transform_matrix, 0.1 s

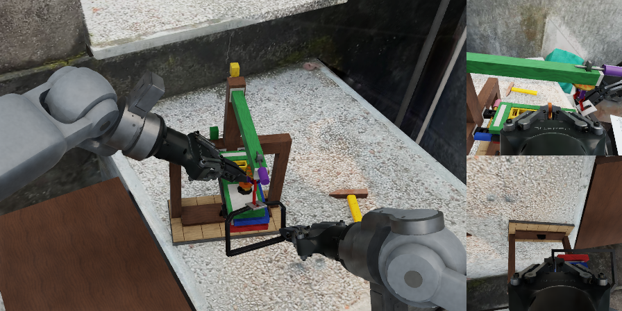R 498 -162 212, 65 37 -66, -38 91 14, 5. L 570 -98 268, 4 -85 -53, -99 -11 10, 6. Camera 2 3 869, 71 -10 -69, -7 -100 7
right matrix: -0.654 -0.380 0.655 0.498 -0.160 0.915 0.371 -0.162 -0.740 0.137 -0.659 0.212; gripper: 0.005
left matrix: 0.141 -0.989 0.037 0.570 -0.523 -0.106 -0.846 -0.098 0.841 0.100 -0.533 0.268; gripper: 0.006

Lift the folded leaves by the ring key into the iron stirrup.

right matrix: -0.653 -0.380 0.655 0.498 -0.161 0.915 0.371 -0.162 -0.740 0.137 -0.659 0.212; gripper: 0.000
left matrix: 0.155 -0.988 0.028 0.571 -0.518 -0.105 -0.849 -0.100 0.841 0.117 -0.528 0.271; gripper: 0.000
